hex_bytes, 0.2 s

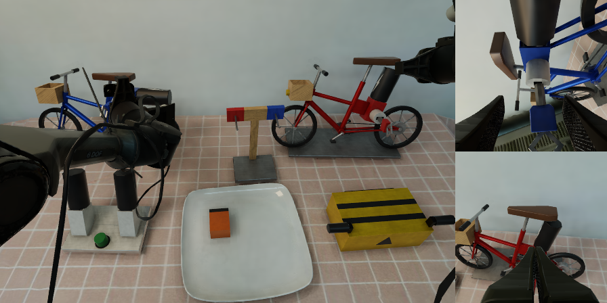R 329 281 481, -9 55 83, 99 0 11, 0. L -246 363 498, -59 18 78, -12 95 -30, 61. Camera 541, -2 72 70, 100 2 0

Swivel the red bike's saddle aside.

88F8A592671082E898FFF7FE7FF80A800800800604
